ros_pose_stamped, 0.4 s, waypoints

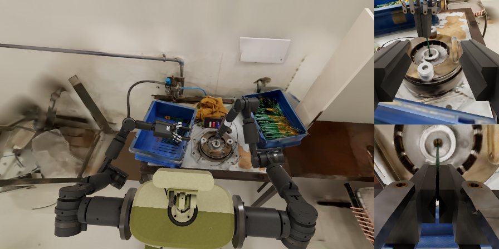R 539 -167 147, 5 20 -98, -96 29 1, 2. L 492 8 225, 8 -92 -37, -99 -5 -9, 47. Camera -147 -17 1252, 57 3 -82, 6 -100 1
right_pose: {position: {x: 0.5389, y: -0.1669, z: 0.1471}, orientation: {x: -0.591, y: 0.800, z: 0.064, w: 0.081}}
right_gripper: {position: 0.0022}
left_pose: {position: {x: 0.4925, y: 0.0083, z: 0.2248}, orientation: {x: 0.584, y: -0.587, z: 0.431, w: 0.358}}
left_gripper: {position: 0.0470}

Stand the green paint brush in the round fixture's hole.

right_pose: {position: {x: 0.5387, y: -0.1671, z: 0.1469}, orientation: {x: -0.591, y: 0.800, z: 0.064, w: 0.081}}
right_gripper: {position: 0.0336}
left_pose: {position: {x: 0.4925, y: 0.0083, z: 0.2247}, orientation: {x: 0.584, y: -0.587, z: 0.432, w: 0.357}}
left_gripper: {position: 0.0482}
